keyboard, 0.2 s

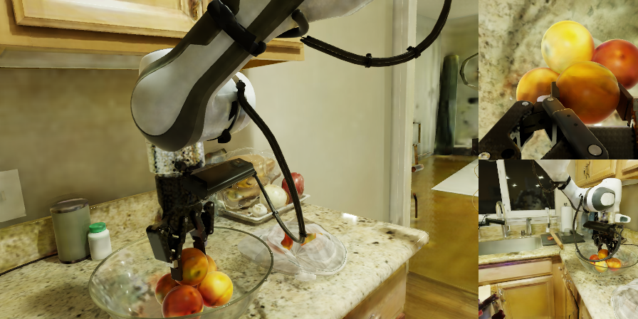R -103 270 507, 2 100 1, -52 1 -85, 56. Camera 364, -1 18 98, 100 7 0

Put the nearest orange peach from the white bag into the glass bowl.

> w1 x40
